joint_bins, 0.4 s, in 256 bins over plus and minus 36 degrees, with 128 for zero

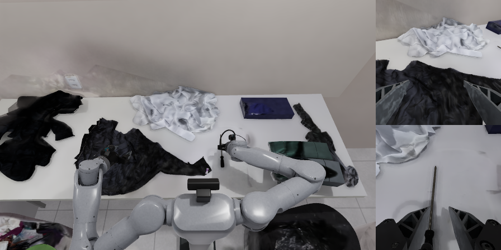R joints -6 -25 -12 -123 129 15 -59, 438 -171 78, 55 6 -83, 0 -100 -7, 27. L joints 151 -37 -160 -120 -57 41 -38, 353 395 206, 76 -32 -57, -38 -92 1, 83. Camera -200 39 1247, 56 1 -83, -1 -100 -2

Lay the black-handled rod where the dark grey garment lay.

160 96 93 142 162 111 114 79 128 128 128 128 128 128 128 255
